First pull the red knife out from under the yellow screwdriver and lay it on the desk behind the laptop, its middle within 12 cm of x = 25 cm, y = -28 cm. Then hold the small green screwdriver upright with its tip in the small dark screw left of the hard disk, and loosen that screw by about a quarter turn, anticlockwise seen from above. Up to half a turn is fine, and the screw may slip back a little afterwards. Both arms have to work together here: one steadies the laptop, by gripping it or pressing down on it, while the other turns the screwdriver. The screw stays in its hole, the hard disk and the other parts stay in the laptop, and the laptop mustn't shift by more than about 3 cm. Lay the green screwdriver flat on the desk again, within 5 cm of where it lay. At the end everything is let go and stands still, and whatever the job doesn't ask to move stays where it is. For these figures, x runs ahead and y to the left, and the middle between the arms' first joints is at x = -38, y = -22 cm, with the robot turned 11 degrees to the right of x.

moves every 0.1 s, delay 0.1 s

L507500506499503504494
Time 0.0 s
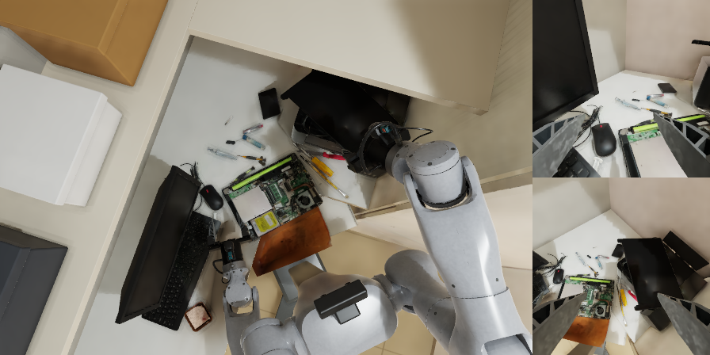C580 R555689305473583549585497553082e593640198 L465781266475526593597500526082e491755129

L515501511497506507494
L526502520495511512485
L534501526495514517488
L539500530495516518481
L541501531494517519486
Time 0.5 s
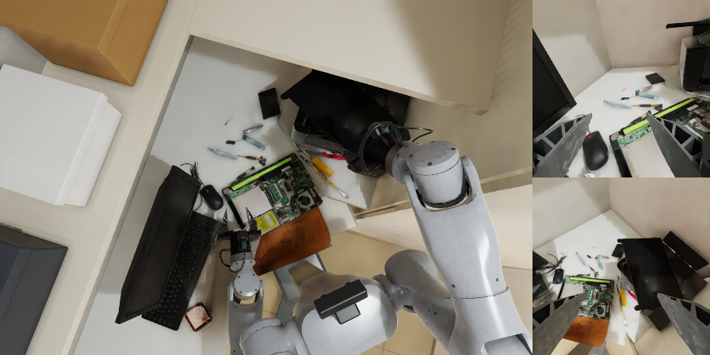C580 R555689305473583549585497553082e593640198 L477782274485529594597522509063e483758135

L541500532494517519480
L541500532494517519486
L542502531494517519480
L543504530495517519486
L543506528495517519481
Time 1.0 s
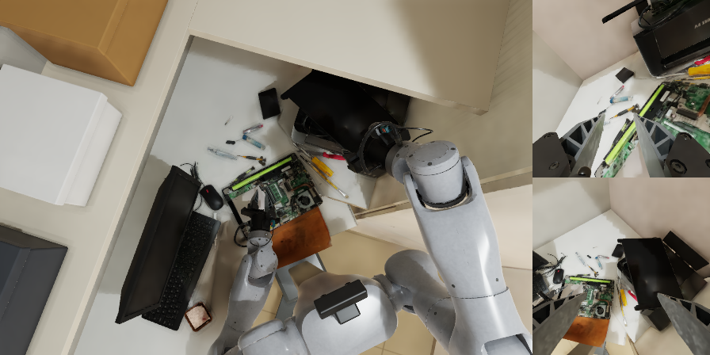C580 R555689305473583549585497553082e593640198 L498785289502540592581553476031e470766157

L543508527494516518487
L543509526495514516493
L544510525497513515500
L544513523496512514500
L544514521496512514500
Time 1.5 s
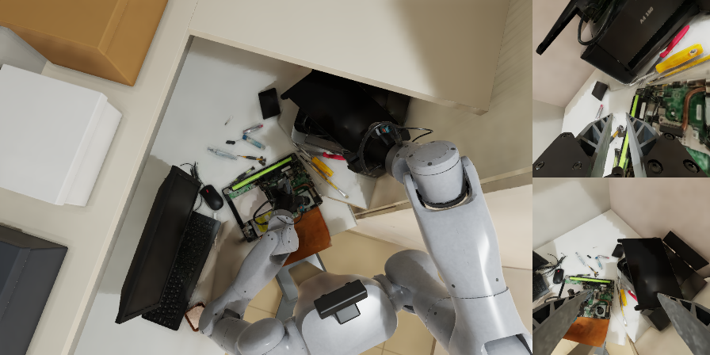C580 R555689305473583549585497553082e593640198 L520792301511551585552570451016e466769185

L544515520496512513500e519501545
L543518519496512513500e524501541
L544519518496511512500
L543519518496511513500
L543519517496511513500
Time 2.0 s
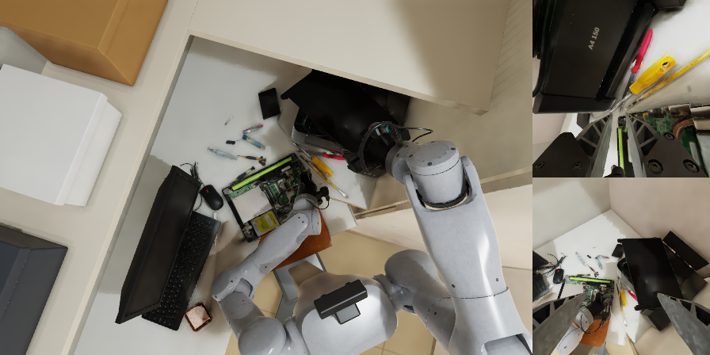C580 R555689305473583549585497553082e593640198 L542802310514562578522574437016e476768208

L543518517496511513500e536493534
L542519517496511513500e541493529
L544520516496510512500
L534515513497508510500
L525510510498506507500
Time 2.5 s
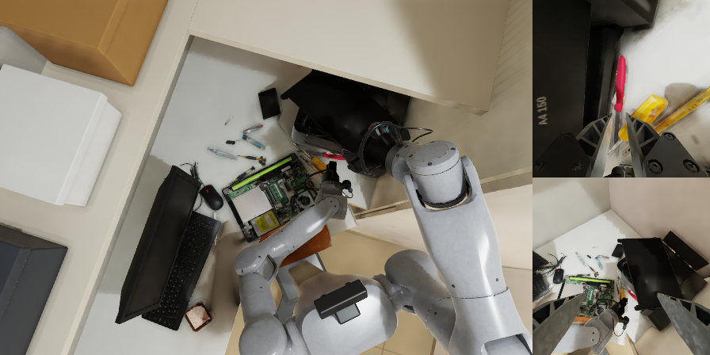C580 R555689305473583549585497553082e593640198 L563813318513570570493571430016e493763225

L511505506499503504500
L504501502
hold
hold
hold
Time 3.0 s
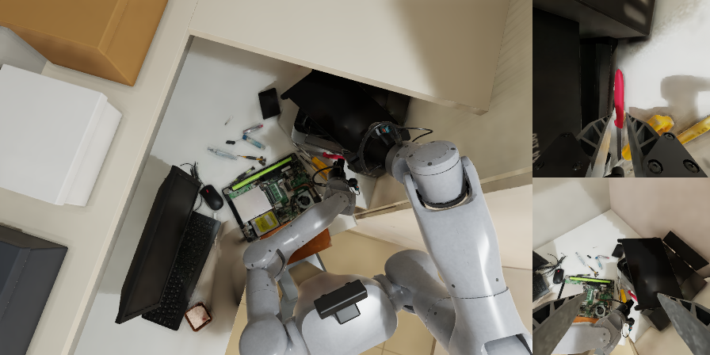C580 R555689305473583549585497553082e593640198 L567815320512572568487569429016e499761228

L500501502
L501504504
L501504504
L501504503
L501505503
L501504503
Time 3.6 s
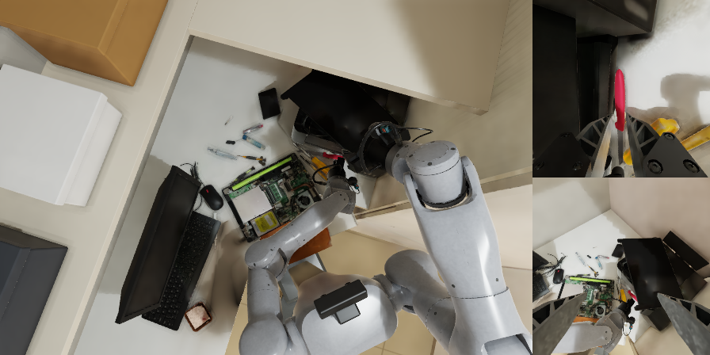C580 R555689305473583549585497553082e593640198 L568817322512572568486569429016e500761229

L501504503
L502505504
L501505503e506503496
L501505503
L501506503
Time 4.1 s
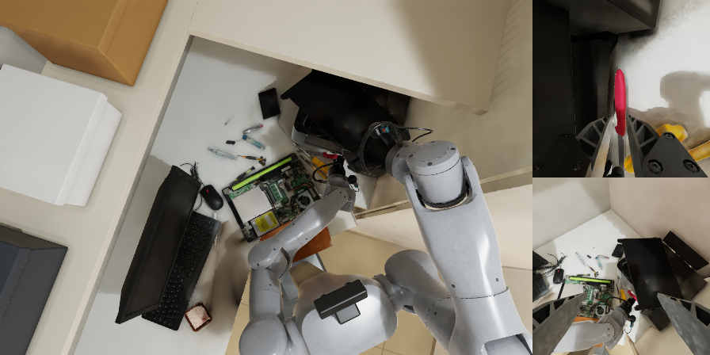C580 R555689305473583549585497553082e593640198 L568819324512572568486569429016e503761228

L501504503
L501504503
L502505504
L501504503
L501503502
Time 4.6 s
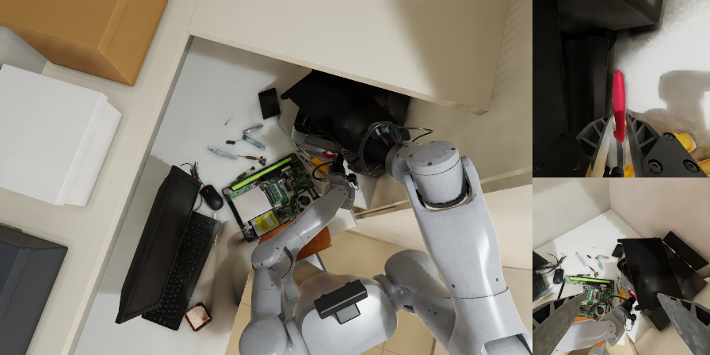C580 R555689305473583549585497553082e593640198 L568821325512572568486569429016e505761229

L501502502
L501502501
L501502501
L501503502
L501503502
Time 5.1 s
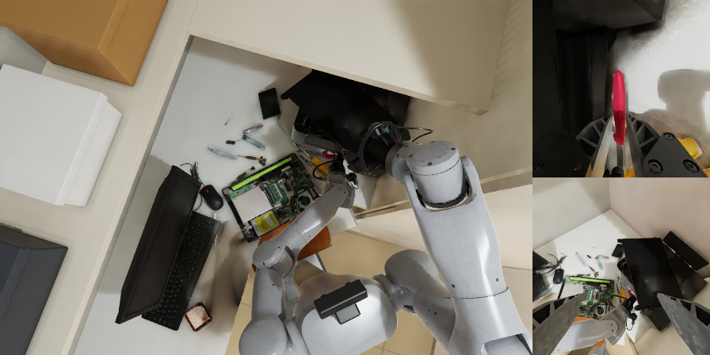C580 R555689305473583549585497553082e593640198 L569822327512572568486569429016e507760229

L500502502
L501502501
L501502502
L501502502
L500503502
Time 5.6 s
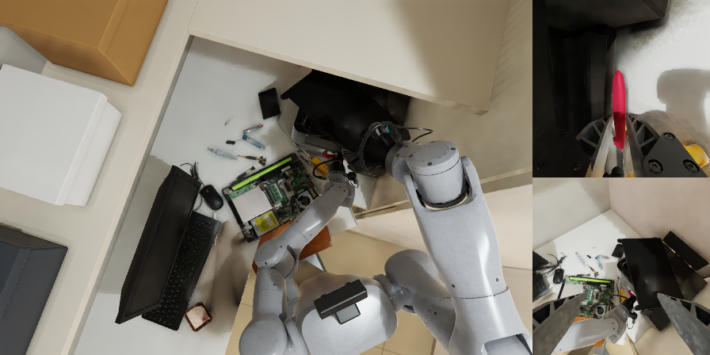C580 R555689305473583549585497553082e593640198 L569823328512572568486569429016e508760229

L500502502
L500503501
L500500500
L500500500
hold
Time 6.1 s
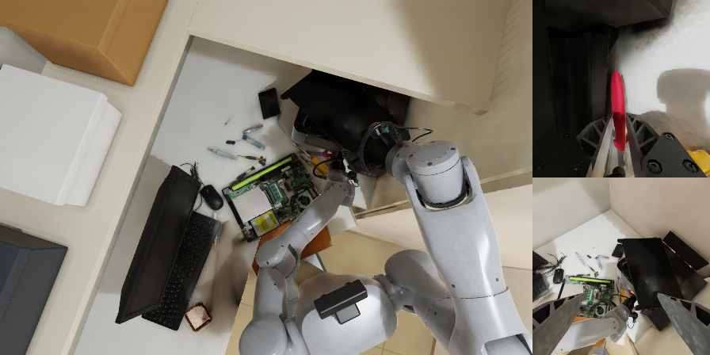C580 R555689305473583549585497553082e593640198 L569823328513572568486570430015e509760229

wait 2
L499501500
hold
L499502500
L499502500501500500485
L500501500500500500485
L500501499500500500487
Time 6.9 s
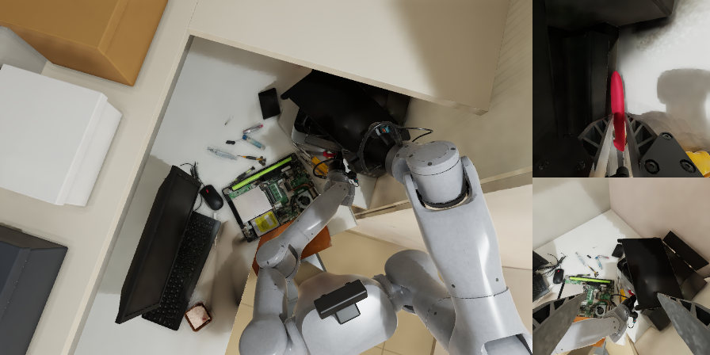C580 R555689305473583549585497553082e593640198 L569823329513572569487570430013e509760229

L500501499500500500487
L500500500500500500488
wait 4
L502499498500502500490
L504497496500503500490
L506497496500507500490
L508497497501510500490
L506495498501510501490
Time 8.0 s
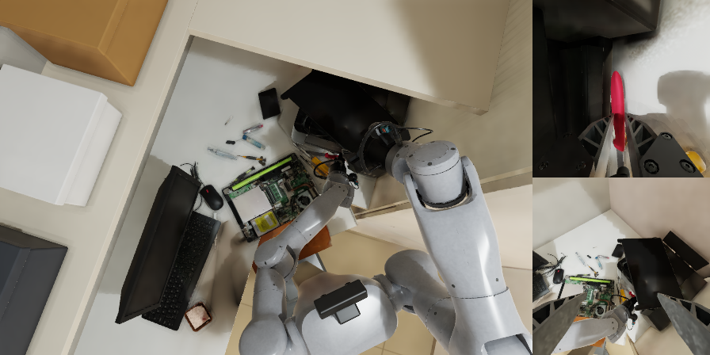C580 R555689305473583549585497553082e593640198 L571823327518572567482569430013e507760229

L506494497501510500490
L504485499501507500490
L499480499501504500490
L500476498502503500490
L497478496
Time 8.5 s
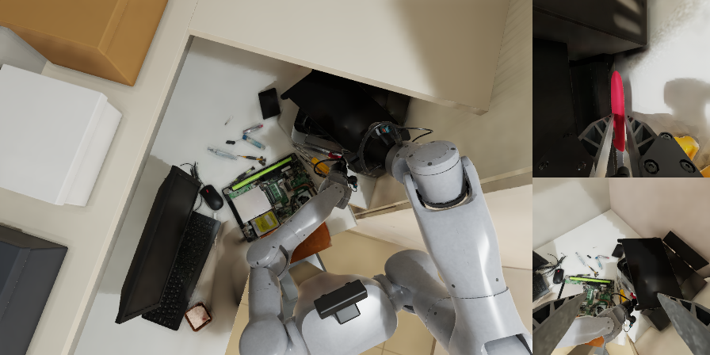C580 R555689305473583549585497553082e593640198 L573818324526572564473569433013e501760230

L488481485501497500490
L479484475501493500490
L470488471500491500490
L465488472501490499490
L453491488501489500490
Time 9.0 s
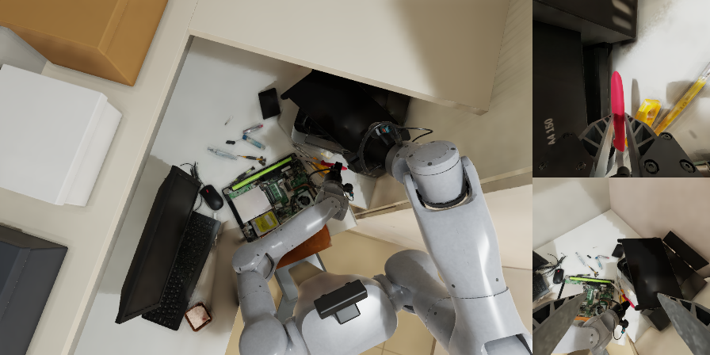C580 R555689305473583549585497553082e593640198 L562810314518572567480569431013e489762226

L446495502500490500490
L439495519501490500490
L439495527501491500490
L438496530501491500490
L438496530501491500490e488497495
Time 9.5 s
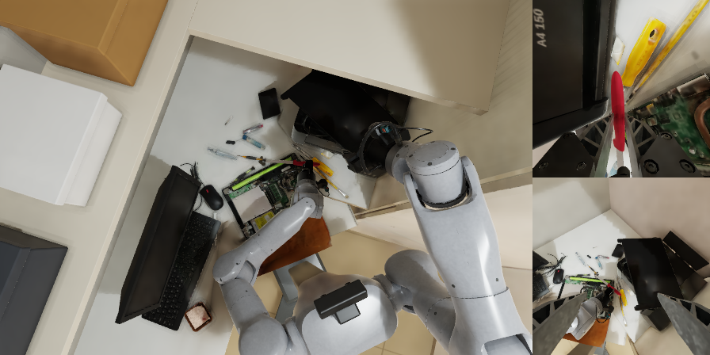C580 R555689305473583549585497553082e593640198 L535809319507572569493569428012e476761220

L438497529501491501490e490497497
L439498528501490500490
L439498528500490500490
L438496529501491500490
L438495529501491501490
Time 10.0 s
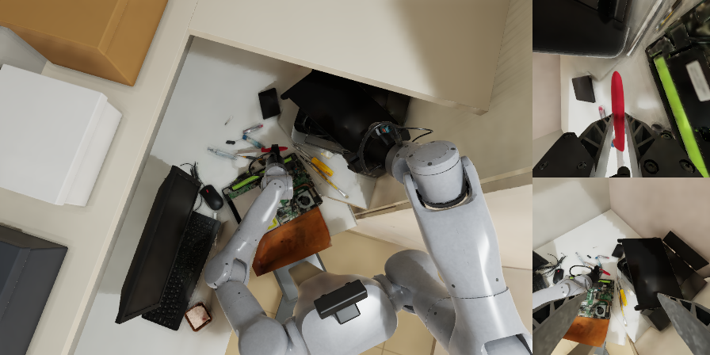C580 R555689305473583549585497553082e593640198 L504808333496572569504569428012e471758220

L437497528500490501490
L442499528501491500490
L447502526501492500490
L453508521501494500490
L458511519501496500490
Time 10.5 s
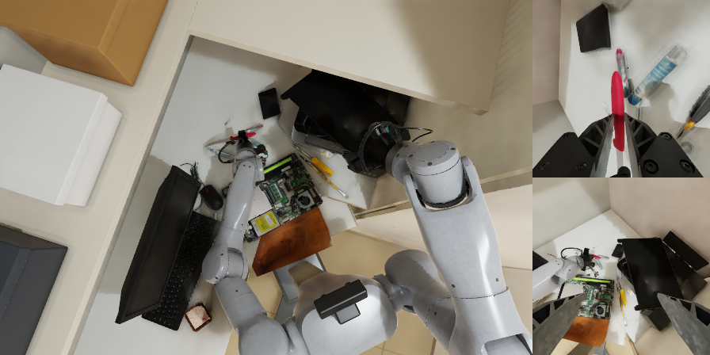C580 R555689305473583549585497553082e593640198 L474810345486572568514569429012e470753226

L462517515500496500490
L464519514500496500490
L477517509
L488514505
L497513504
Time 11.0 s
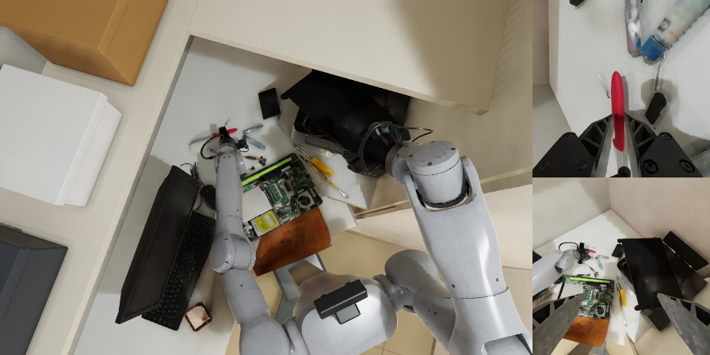C580 R555689305473583549585497553082e593640198 L458820351482572567518569430012e476747235

L500513503
L502506502
L502501500
L500500500
L500500500
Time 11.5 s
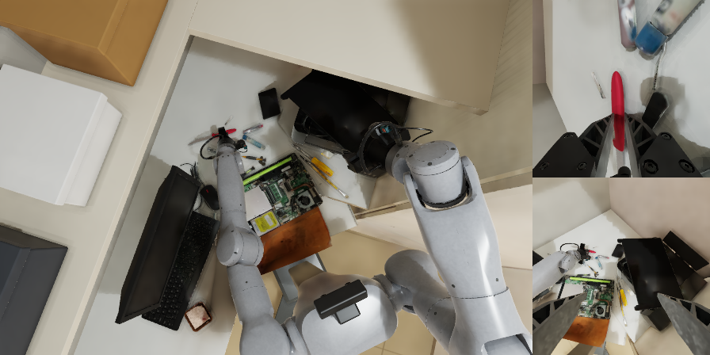C580 R555689305473583549585497553082e593640198 L456823352482572568518570431012e482744239

hold
hold
hold
hold
L499499500500500500514
hold
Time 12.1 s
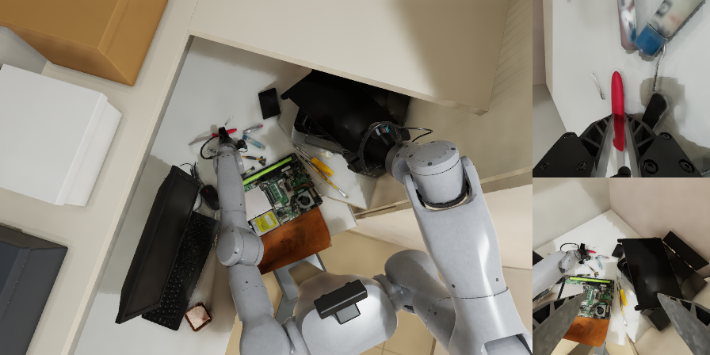C580 R555689305473583549585497553082e593640198 L457823352482572568518570431013e481744239

L500498499500500500507
L501499497
L502490492
L504482487
L507480485499504503500
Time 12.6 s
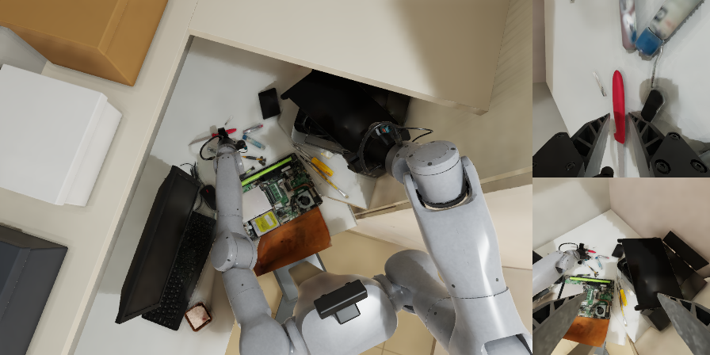C580 R555689305473583549585497553082e593640198 L457820350482572567519569430022e476747234

L509483485496507505500
L514483481492514510500
L517484475488519514500
L519483473487521516500
L519481474487521517500
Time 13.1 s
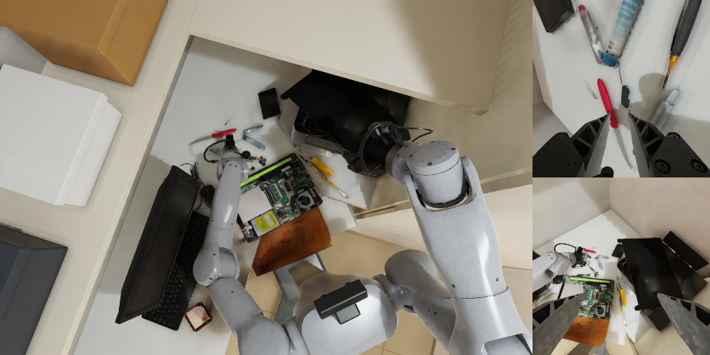C580 R555689305473583549585497553082e593640198 L464813336483581556487555417022e463748225

L519481473487521516500
L519482473486522516500
L518482474486522516500
L519482475487521516500
L516486479488522515500
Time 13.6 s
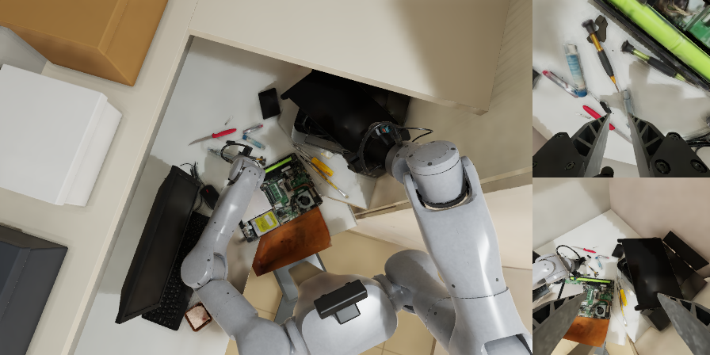C580 R555689305473583549585497553082e593640198 L472806322478588541447525419022e457742224

L514490483488524513500
L509494489489526510500
L507497494490527508500
L503499496490526507500
L504500497490527507500e497480508
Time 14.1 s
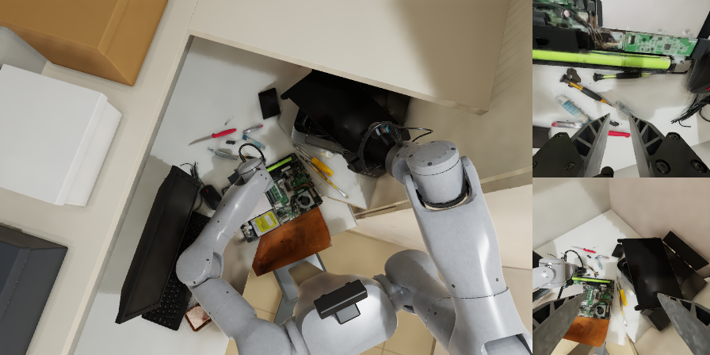C580 R555689305473583549585497553082e593640198 L477804314478592532413496451022e455735227

L503500497490526507500e498479509
L501499497489526508500
L503500498489527508500
L503501498490527508500
L502504497489526504500e505466515
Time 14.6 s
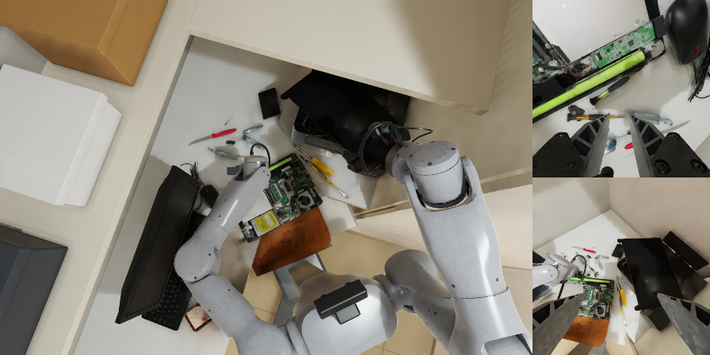C580 R555689305473583549585497553082e593640198 L479805312480595523402479501022e455726231

L501507498487526501500e513442525
L490505500486526503500
L488507498484527502500e537451529
L487510496481530501500e546466529
L486511496479533501500e554481530
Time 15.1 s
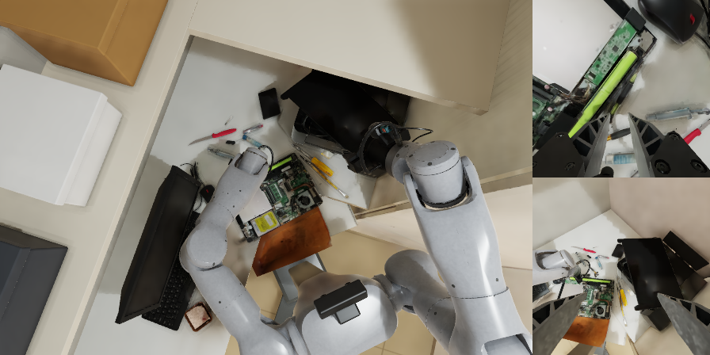C580 R555689305473583549585497553082e593640198 L481810310489599510411486544022e463710240

L485511494477534501494e558497528
L484510493476536502494e560514525
L485506493479531503500e551521519
L488503493483524503500e540526512
L493500497491513503500e522517506
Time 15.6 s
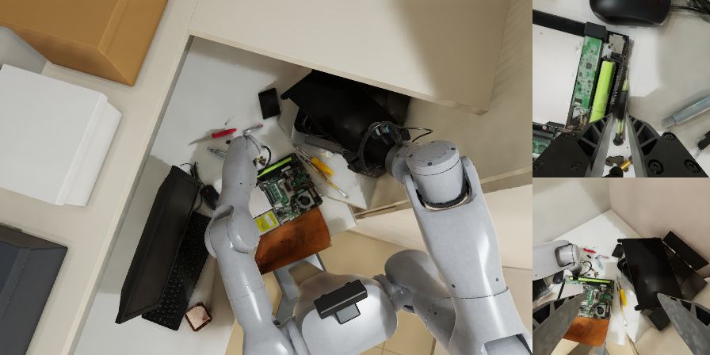C580 R555689305473583549585497553082e593640198 L478816309492599487437504577016e480710249

L498501501499503502500
hold
hold
hold
hold
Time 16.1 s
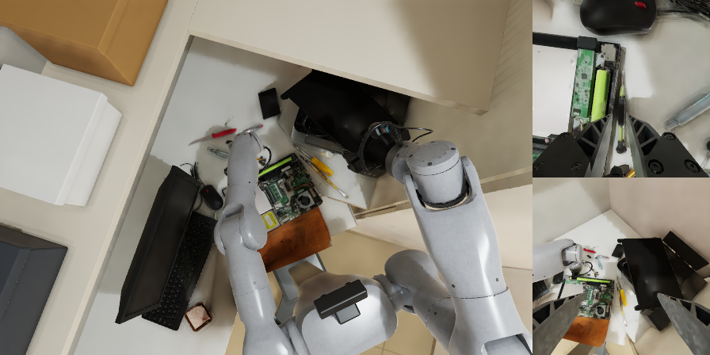C580 R555689305473583549585497553082e593640198 L477816308488598484442507581016e485714250

L499503502501501499500
L498507505502502497500
L497509504502502497500
L497510502501501498500
L499509500
L500508499
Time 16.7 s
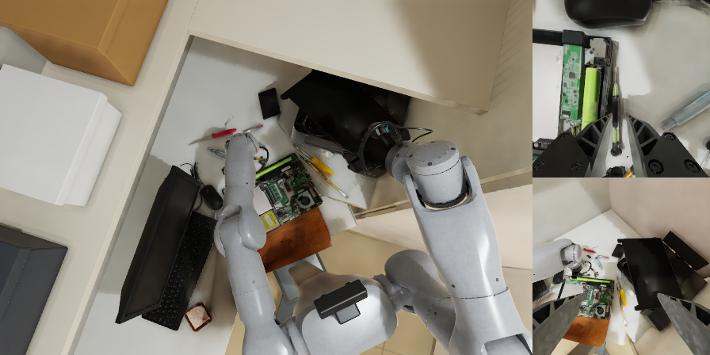C580 R555689305473583549585497553082e593640198 L476819310492599487444507583016e484717250

L500505499
L500502499
L501501499
L502501498
hold
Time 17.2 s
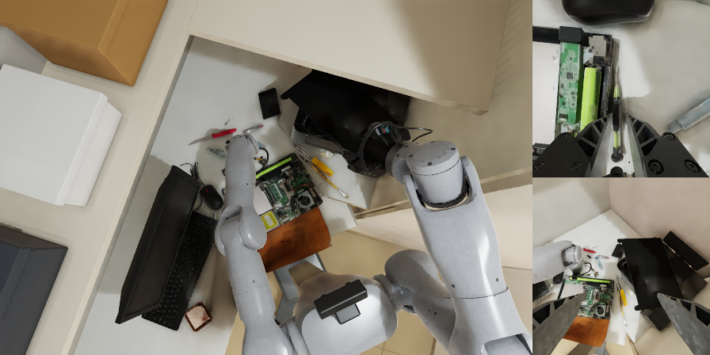C580 R555689305473583549585497553082e593640198 L476821310492599487444507583016e484718249

hold
hold
L500500499
L500502499
L500503499
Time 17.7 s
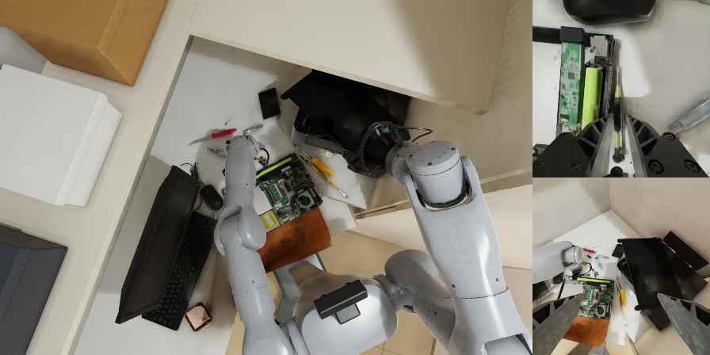C580 R555689305473583549585497553082e593640198 L476821309492599487444507583016e484718249

L500504499
L500505499
L500505499
L500505499
L500503500
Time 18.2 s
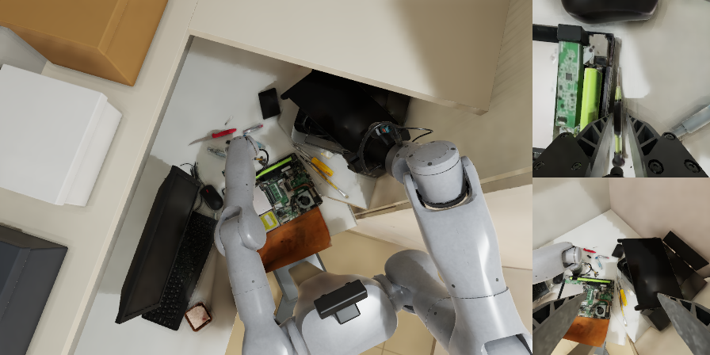C580 R555689305473583549585497553082e593640198 L476823309492599487444507582016e484719249

L500502501
hold
hold
hold
hold
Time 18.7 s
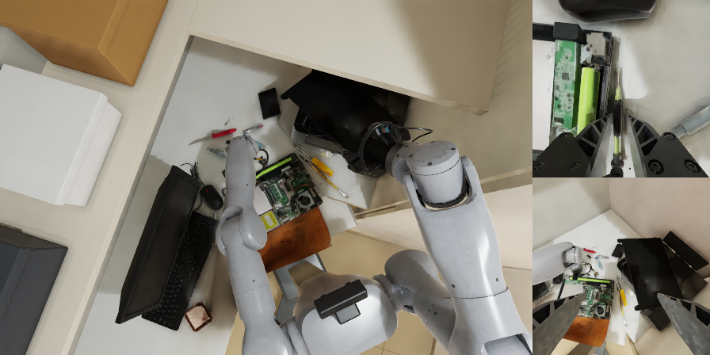C580 R555689305473583549585497553082e593640198 L476823309492599487444507583016e484720249

L500501499
L500502499
L499503500
L499503500
L500502500
L500502500
L500502500
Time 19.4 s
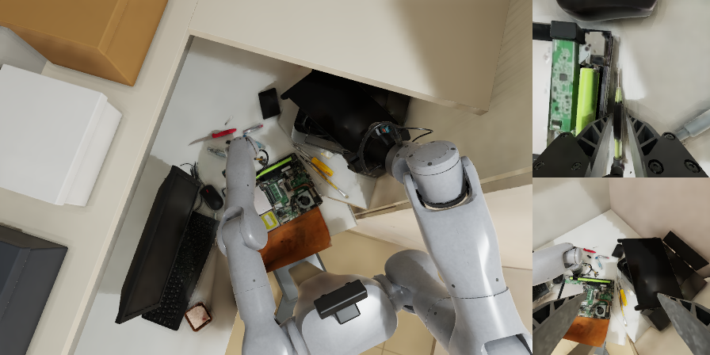C580 R555689305473583549585497553082e593640198 L476824309492599487444507583016e485721249

L500503499
L500500500
hold
hold
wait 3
L500500500500500500484
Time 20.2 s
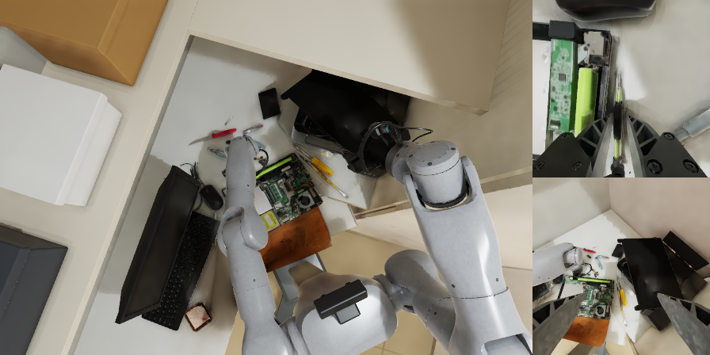C580 R555689305473583549585497553082e593640198 L476825309492599487444507583015e485722249

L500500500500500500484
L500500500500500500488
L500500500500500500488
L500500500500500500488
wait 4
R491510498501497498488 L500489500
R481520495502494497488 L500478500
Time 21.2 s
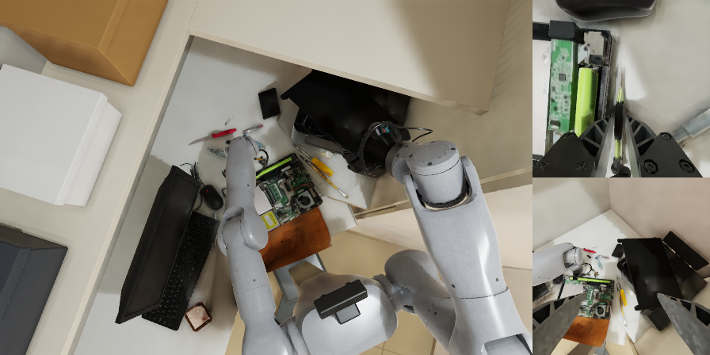C580 R555690305472583549584496554079e592640198 L476824309492599486444507583012e484720249

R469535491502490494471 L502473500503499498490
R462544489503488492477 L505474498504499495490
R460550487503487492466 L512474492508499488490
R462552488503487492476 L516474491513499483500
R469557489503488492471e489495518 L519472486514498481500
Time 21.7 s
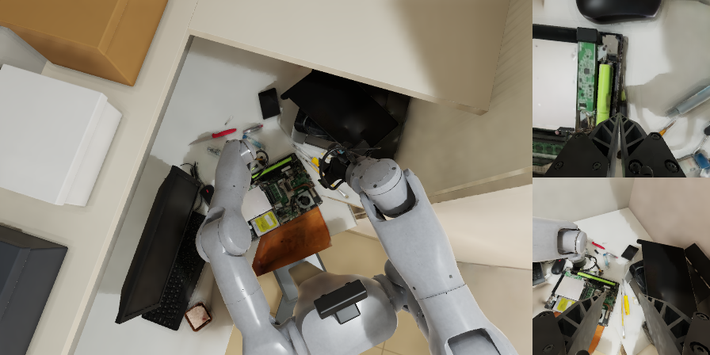C580 R537708301470582549571485569032e585640198 L480813307503600496445505583000e473704246

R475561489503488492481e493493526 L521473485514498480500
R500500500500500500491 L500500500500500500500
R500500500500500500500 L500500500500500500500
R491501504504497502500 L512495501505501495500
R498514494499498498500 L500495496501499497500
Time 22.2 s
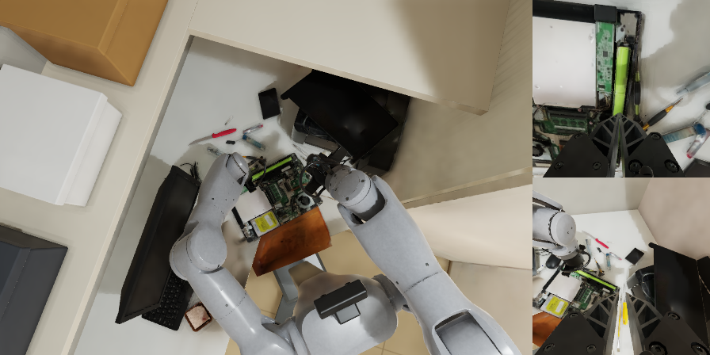C580 R529720300470581551563477574007e583639203 L485808304519598508445504584000e461696238

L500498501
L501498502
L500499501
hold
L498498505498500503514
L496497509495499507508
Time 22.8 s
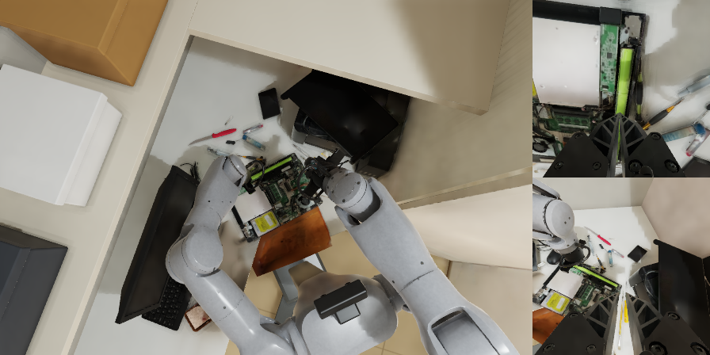C580 R529722299470581550562476575007e582639203 L485807304520598508445504583001e460696238

L494498513491499511510
L493500514489500514505
L494510516492500512506
L496519514494500508500
L496525507495499506500
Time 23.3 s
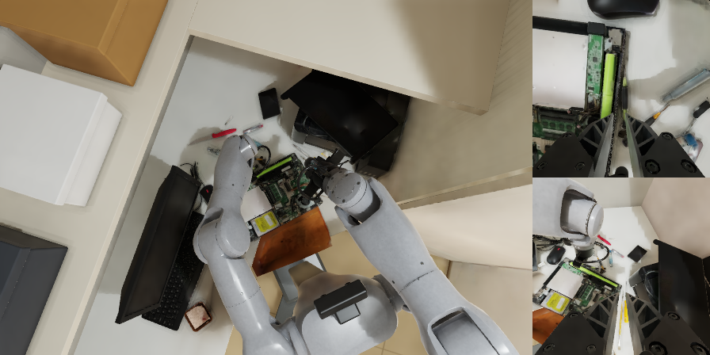C580 R529722299470581550562476575007e582639203 L482808310502600493443507582014e475701247

L498524506497500504500
L499515502
L500506500
hold
hold
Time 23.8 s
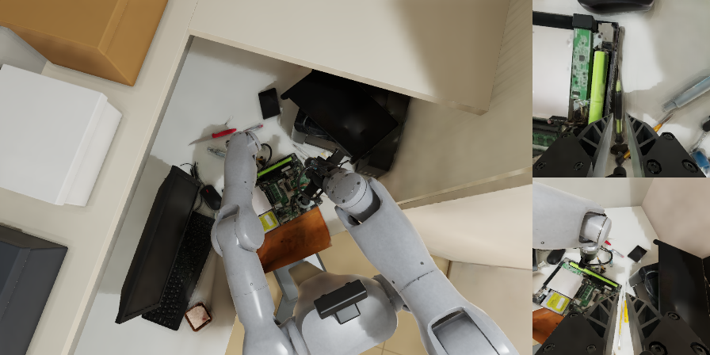C580 R529722299470581550562476575007e582639203 L481815312497599489443507581015e483713250

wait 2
L498504500
L497509500
L497512499500499500500
L498512498
L499510499
L500508499
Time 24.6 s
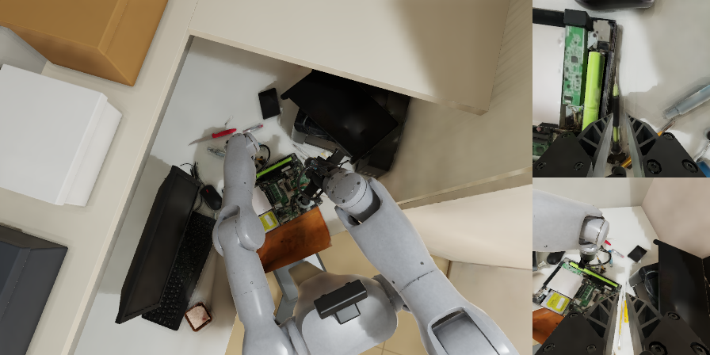C580 R529722299470581550562476575007e582639203 L480819312497599490442507581015e483716249

L501505499
L500503499
L501501499
L501501498
L501500497
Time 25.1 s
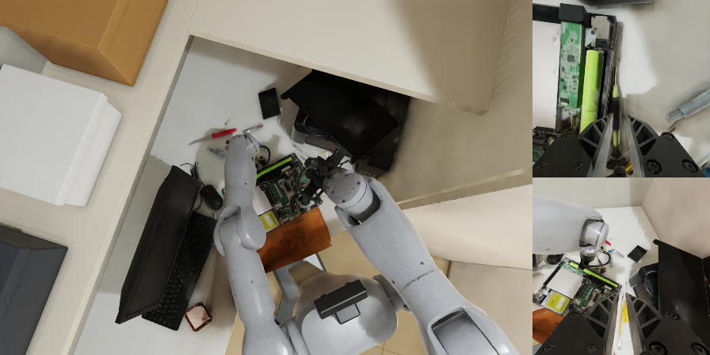C580 R529722299470581550562476575007e582639203 L480821312497599490442507581015e484718249

hold
L501500499
L501501499
L501502499
L500503499
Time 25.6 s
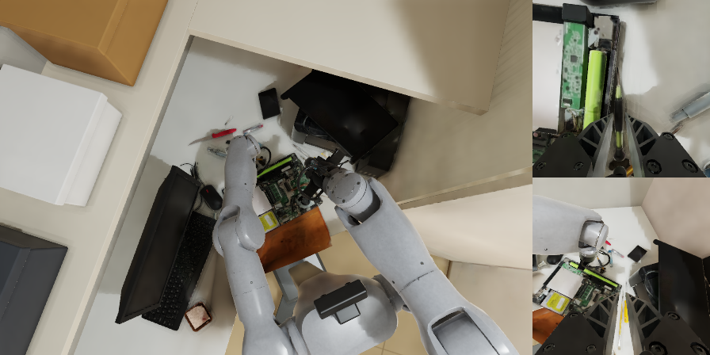C580 R529722299470581550562476575007e582639203 L480821311497599489442507581015e483717249

L500504499
L500505499
L500505499
L500504500
L500503500
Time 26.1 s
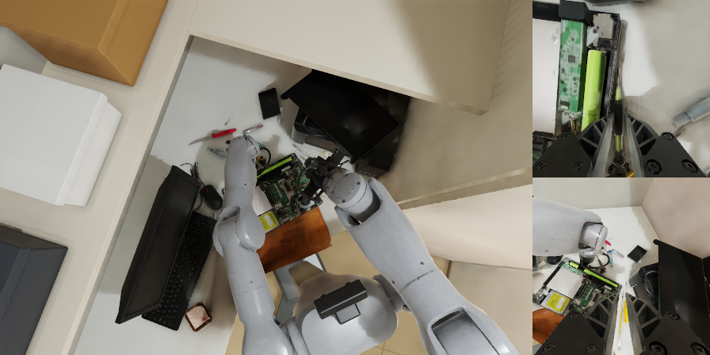C580 R529722299470581550562476575007e582639203 L480823311497599490442507581015e483718249

L500502500
hold
hold
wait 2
L500501500
L500501500
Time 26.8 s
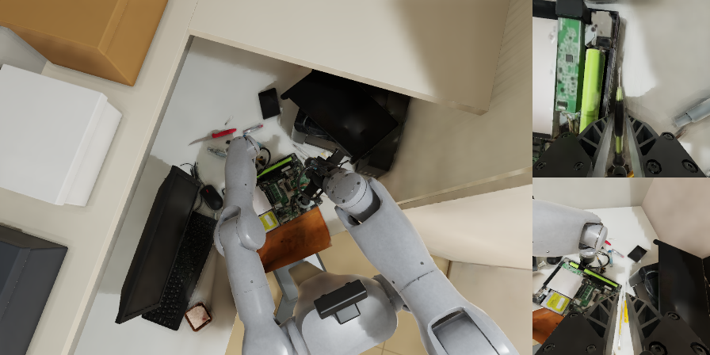C580 R529722299470581550562476575007e582639203 L480823311497599490442507581015e483719249

L500502500
L500503500
L500503500
L500502500
L500502500
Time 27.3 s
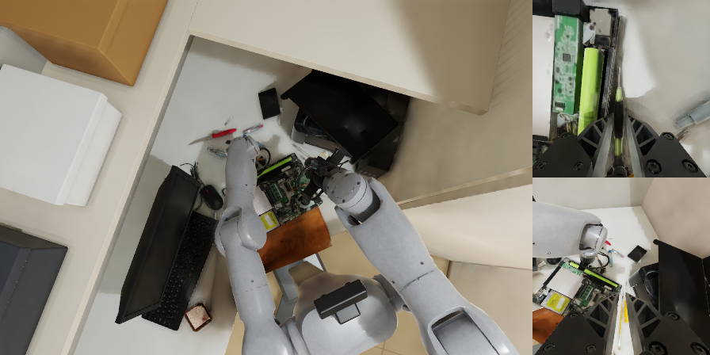C580 R529722299470581550562476575007e582639203 L480824311497599490442507581015e484720249

L500503499
L500503499
L500500500
hold
hold
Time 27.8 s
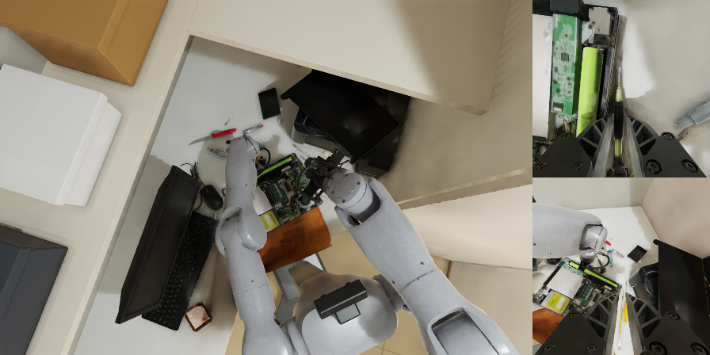C580 R529722299470581550562476575007e582639203 L480825311497599490442507581015e484721249

hold
hold
hold
L500500500500500500485
L500500500500500500485
L500500500500500500488
L500500500500500500488
L500500500500500500488
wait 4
R499512499500498499493 L500489500
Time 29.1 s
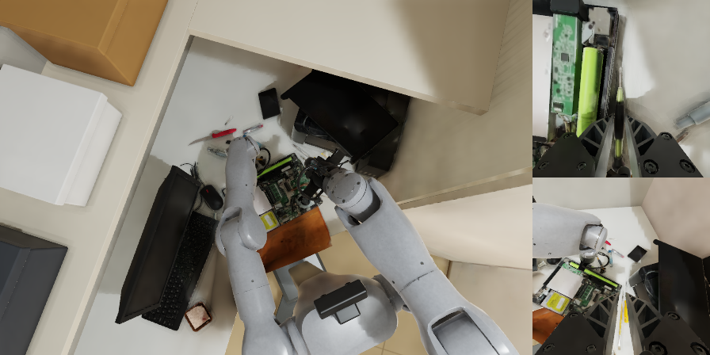C580 R529722299470581550562476575007e582639204 L480825311497599490442507581012e484720249

R498525498501496497493 L500479500
R499542495501493495500e499494528 L501473500502499498490
R498551494501492494500e498493539 L504474498504499496490
R496556490499491495500 L509475493508499490490
R497556491500491495500 L514474490512499484490
